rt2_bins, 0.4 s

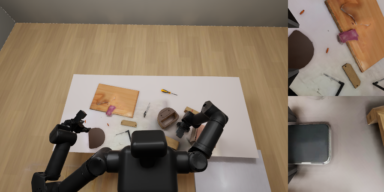R 281 -323 9, 0 0 -100, 59 81 0, 77. L 237 456 295, 25 -23 -94, -67 -75 0, 71. Camera 6 3 1375, 40 2 -92, 1 -100 -2

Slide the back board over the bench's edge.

0 128 128 159 128 128 128 69 139 118 63 143 147 138 106
